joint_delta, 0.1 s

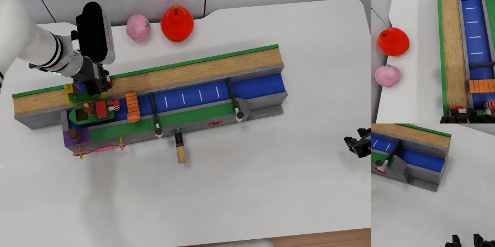R joints 6 53 -108 -120 70 61 14, 291 -315 171, 32 14 -94, 41 -91 0, 28. L joints -71 -86 126 24 85 73 261, 480 184 162, 11 -26 -96, -99 -9 -9, 23. Camera 165 48 932, 25 -3 -97, -12 -99 0

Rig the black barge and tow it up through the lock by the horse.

R500500500500500500500499 L502496499492499498507477
